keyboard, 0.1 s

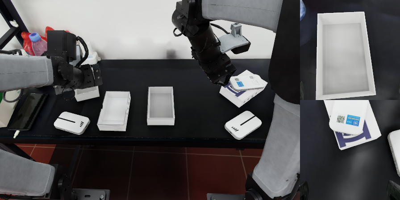R 186 389 433, 46 87 16, 30 2 -96, 85. L -246 433 462, -12 74 66, 97 -4 22, 97. Camera 519, -3 76 65, 100 4 0

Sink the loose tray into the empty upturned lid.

R> d12 w3 e2 x1
